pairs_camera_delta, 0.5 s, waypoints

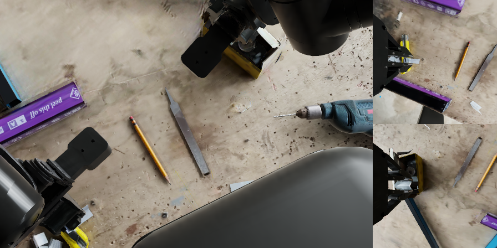R 72 -179 841, -10 -2 99, -75 -66 -9, 24. L -200 154 816, 11 30 95, 71 64 -28, 16. Camera 898, 0 -19 -98

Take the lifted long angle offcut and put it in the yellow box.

R: position x=-3 y=-5 z=+28 rotation rx=-0.3 ry=+0.4 rz=+0.4 grip=-14 | L: position x=-2 y=+5 z=+32 rotation rx=-1.7 ry=+1.6 rz=+1.8 grip=+1
